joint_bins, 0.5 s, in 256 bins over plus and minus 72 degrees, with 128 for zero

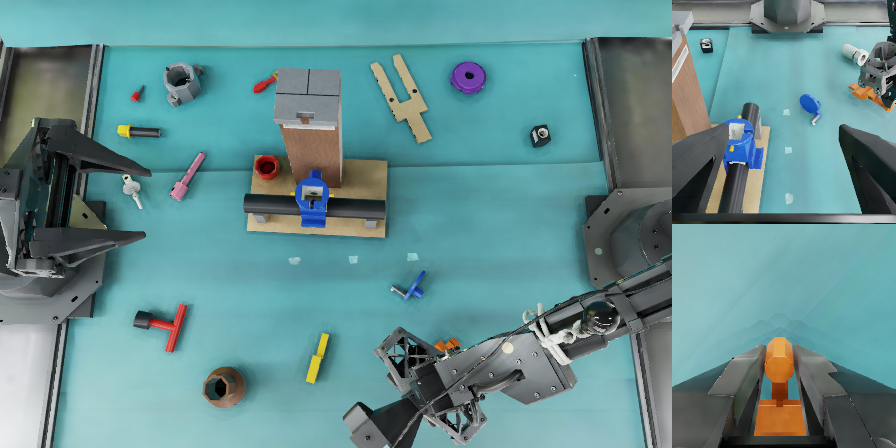R joints 25 17 17 3 48 -18, -191 -95 42, -10 11 -99, 74 67 0, 13. L joints 0 -64 60 -1 16 1, -1 209 300, -1 -97 -23, -100 1 0, 60. Camera -158 -3 784, 26 2 -96, 0 -100 -2

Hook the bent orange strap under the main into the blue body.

129 128 129 132 128 104 0 128 128 128 128 128 128 226
